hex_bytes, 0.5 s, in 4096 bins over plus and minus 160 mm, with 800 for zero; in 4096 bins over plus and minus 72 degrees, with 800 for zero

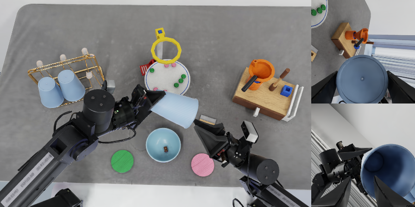R 91 664 202, -77 -42 48, 7 70 71, 29. L -14 647 265, 77 41 49, 38 -91 17, 61. Camera 976, -2 93 37, 100 2 0

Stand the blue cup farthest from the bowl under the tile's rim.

8027FE8D5800800800ABC800800800800800800C98
